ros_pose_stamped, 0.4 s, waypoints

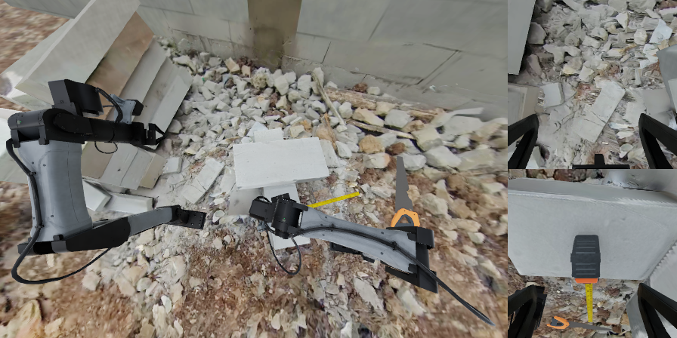R 78 -76 236, 11 -14 -98, 93 38 5, 98. L 279 445 417, 49 -1 -87, 1 -100 1, 98. Camera 47 7 832, 32 11 -94, 13 -99 -7
right_pose: {position: {x: 0.0776, y: -0.0758, z: 0.2364}, orientation: {x: 0.558, y: 0.825, z: -0.028, w: 0.084}}
right_gripper: {position: 0.0982}
left_pose: {position: {x: 0.2790, y: 0.4451, z: 0.4168}, orientation: {x: 0.967, y: 0.009, z: 0.254, w: 0.005}}
left_gripper: {position: 0.0982}

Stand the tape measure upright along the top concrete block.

right_pose: {position: {x: 0.0819, y: -0.0870, z: 0.1697}, orientation: {x: 0.556, y: 0.827, z: -0.026, w: 0.083}}
left_pose: {position: {x: 0.2790, y: 0.4450, z: 0.4168}, orientation: {x: 0.967, y: 0.009, z: 0.254, w: 0.005}}
